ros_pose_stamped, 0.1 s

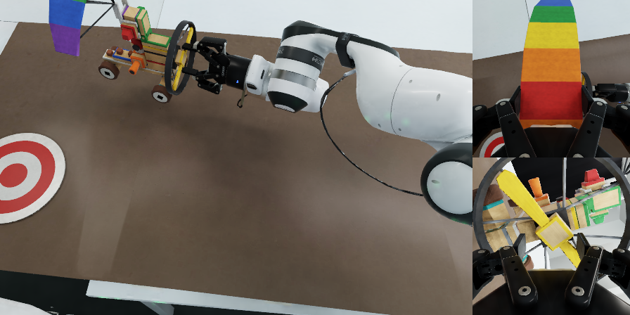R 637 203 185, 22 98 3, 27 -9 96, 64. L 655 325 467, 50 -9 -86, -18 -98 0, 75. Camera -7 8 859, 49 6 -87, 10 -99 -1
right_pose: {position: {x: 0.6372, y: 0.2027, z: 0.1846}, orientation: {x: -0.172, y: -0.674, z: -0.718, w: 0.023}}
right_gripper: {position: 0.0636}
left_pose: {position: {x: 0.6548, y: 0.3249, z: 0.4671}, orientation: {x: 0.961, y: -0.086, z: 0.261, w: 0.026}}
left_gripper: {position: 0.0746}

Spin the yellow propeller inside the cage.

right_pose: {position: {x: 0.6228, y: 0.1866, z: 0.1877}, orientation: {x: -0.167, y: -0.677, z: -0.716, w: 0.041}}
right_gripper: {position: 0.0639}
left_pose: {position: {x: 0.6549, y: 0.3249, z: 0.4670}, orientation: {x: 0.961, y: -0.085, z: 0.261, w: 0.026}}
left_gripper: {position: 0.0342}
